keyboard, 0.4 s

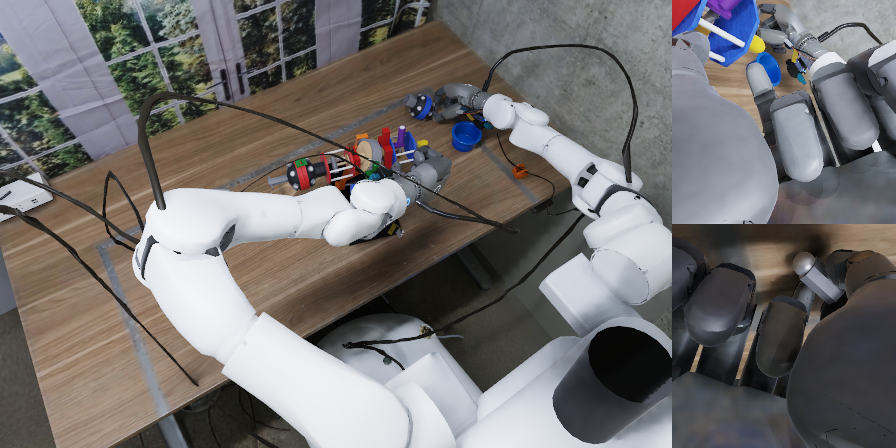R 288 1077 983, -38 92 7, -17 0 -99, 14, tips -54 -142 233, -54 -165 234, -24 -130 145, -1 -129 144, 15 -131 138. L 154 844 634, -25 35 90, 96 -3 28, 32, tips -56 148 222, -56 189 221, -26 152 124, -7 162 127, 13 158 114. Camera 1093, 0 87 50, 100 0 0

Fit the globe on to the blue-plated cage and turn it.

R> r6 x14 L> z2
